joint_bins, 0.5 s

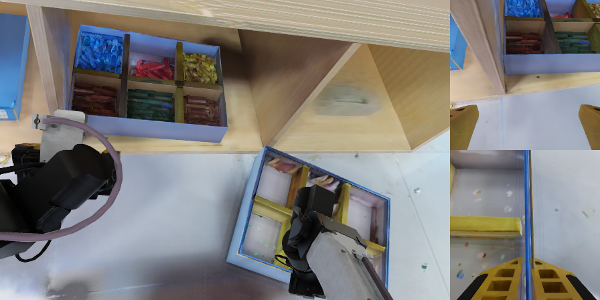R joints -7 79 37 -46 38 86, 184 -355 39, -5 -61 -79, -100 7 1, 4. L joints -39 57 28 -18 -36 -39, 266 139 109, 81 10 -58, 20 -98 10, 93. Camera 2 1 691, 52 -16 -84, 18 -94 29

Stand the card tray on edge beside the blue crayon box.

128 111 140 108 128 120 0 128 128 128 128 128 128 255
